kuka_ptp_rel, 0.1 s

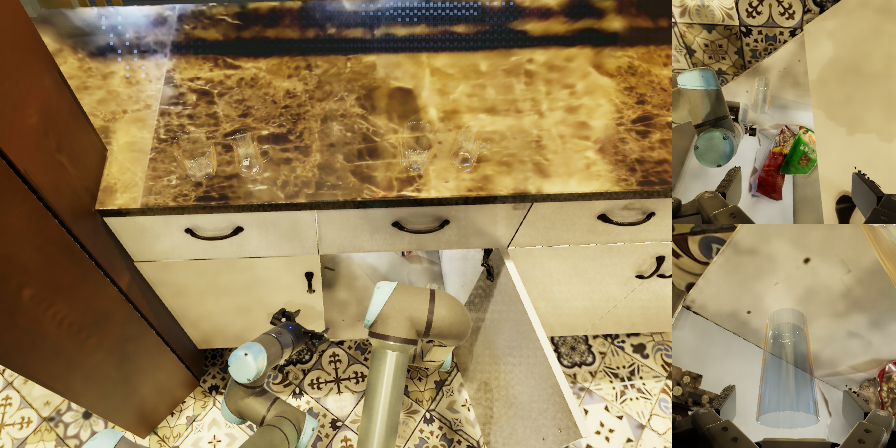R joints 77 -23 108 -216 -113 25, 650 -327 -768, 50 -52 -70, 72 69 0, 87. L joints 57 -94 147 -188 -94 4, 453 47 -430, 56 -43 -70, 61 79 0, 87. Camera -41 -1 860, 52 -2 -85, -4 -100 -1

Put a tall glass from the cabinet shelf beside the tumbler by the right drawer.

R: PTP_REL {A1 -0.22, A2 0.58, A3 -0.78, A4 0.13, A5 0.14, A6 -0.18}
R: GRIP(87.2)
L: PTP_REL {A1 -0.28, A2 1.33, A3 0.09, A4 -1.44, A5 0.12, A6 -0.13}
L: GRIP(87.5)
